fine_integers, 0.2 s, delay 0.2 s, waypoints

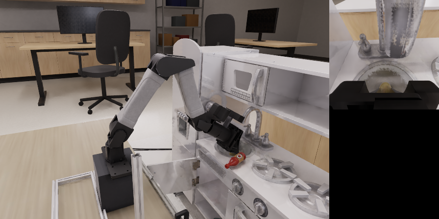R 489 -48 237, 85 -3 -53, -4 -100 -1, 26. Camera -117 -695 734, 38 86 -35, 92 -40 0
48858,-4792,23750,27364,-605,15247,2586

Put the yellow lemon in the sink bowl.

48807,-4833,23661,27379,-571,15233,4016
